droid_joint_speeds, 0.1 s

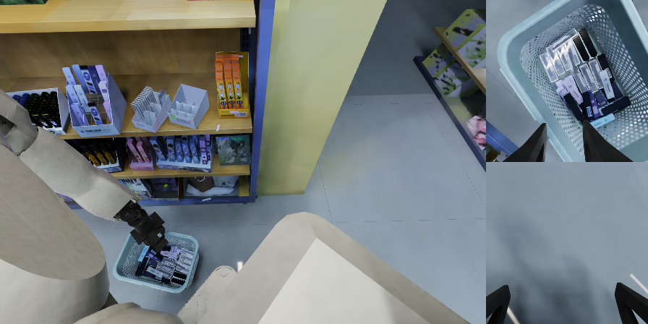R joints -15 -7 3 7 0 29 0, 473 -328 52, 77 -6 -63, 3 -99 13, 89. L joints 17 84 -97 -99 1 -2 9, 82 466 277, -1 -28 -96, -100 5 0, 30. Torso joints -613. Base. Head 40 58. Camera 106 86 1156, 41 35 -84, 65 -76 0

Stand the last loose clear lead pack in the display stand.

[0.00, 0.00, 0.00, 0.00, 0.00, 0.00, 0.00, 0.01, -0.31, -0.22, 0.23, 0.42, 0.22, -0.32, -0.13, 0.66, 0.000, 0.000, 0.000, 0.00, 0.00, 0.00]
